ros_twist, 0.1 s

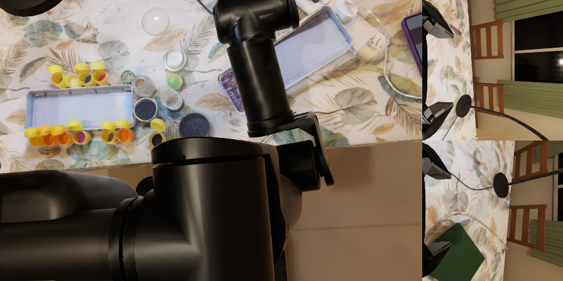R 559 -227 100, 80 12 -58, 16 -99 1, 107. L 565 236 237, 96 -13 -25, -13 -99 1, 107. Camera 35 -278 811, 15 17 -97, -7 -98 -18

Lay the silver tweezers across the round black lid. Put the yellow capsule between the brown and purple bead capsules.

right_twist: {linear: {x: -0.100, y: -0.014, z: 0.020}, angular: {x: 0.01, y: 0.25, z: 0.00}}
right_gripper: {position: 0.098}
left_twist: {linear: {x: -0.117, y: -0.020, z: -0.037}, angular: {x: 0.00, y: 0.41, z: -0.16}}
left_gripper: {position: 0.100}
